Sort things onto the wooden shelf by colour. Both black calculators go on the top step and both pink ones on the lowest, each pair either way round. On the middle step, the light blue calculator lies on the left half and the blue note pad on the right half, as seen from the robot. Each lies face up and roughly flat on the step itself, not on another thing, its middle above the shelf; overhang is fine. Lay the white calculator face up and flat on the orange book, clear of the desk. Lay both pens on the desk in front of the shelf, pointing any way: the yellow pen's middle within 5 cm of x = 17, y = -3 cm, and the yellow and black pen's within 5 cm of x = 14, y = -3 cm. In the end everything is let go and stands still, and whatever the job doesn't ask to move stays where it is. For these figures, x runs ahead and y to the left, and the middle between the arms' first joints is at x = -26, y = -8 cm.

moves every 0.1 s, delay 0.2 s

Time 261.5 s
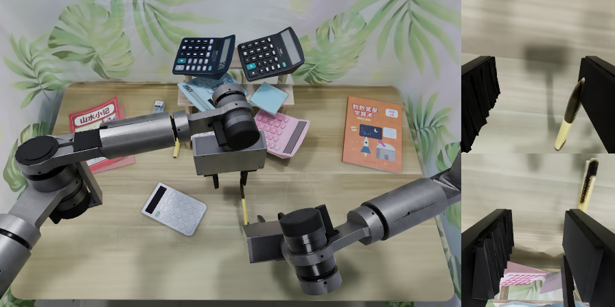C563 R523675297493587548401500487036e589605296 L500682322501600495599500511055e434605299

R511500500e508493505 L500501498501501500500
R510499501499500500500 L499502499
R509500500 L499502498501500500500
R508500500 L500501498
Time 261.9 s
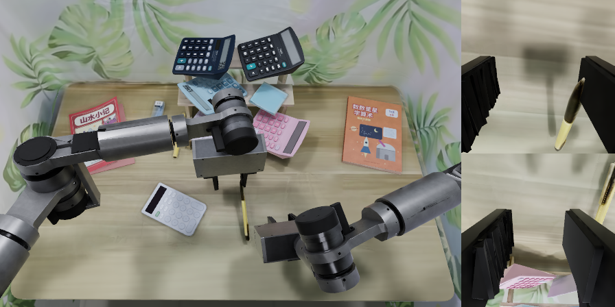C563 R529676297493588547401500486036e593603298 L500682322501600496599499510055e433606299

R507500500
R504500501
R504500500 L500501499501500500500
R505500500
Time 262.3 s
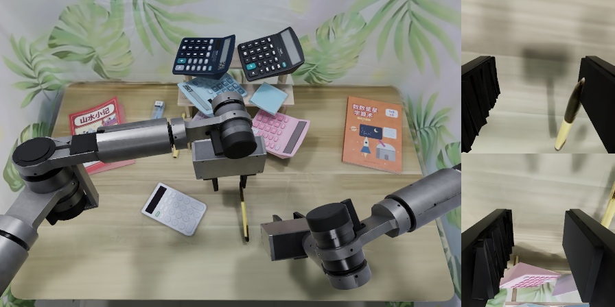C563 R531675297493588547401499486036e596603299 L500683321501600497599499510055e432606299

R505500500
R505500500 L500501499
R504500500
R504500500
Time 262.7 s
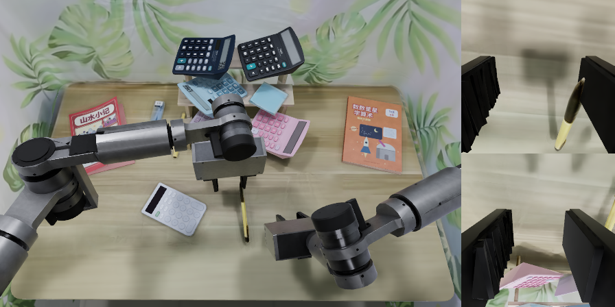C563 R533675297492588547401499486036e598602300 L500683321501600498599499510055e432606299

R504500500e501493502 L500500500501500500500
R503500500e501492502 L499501499
R503499501
R503500500
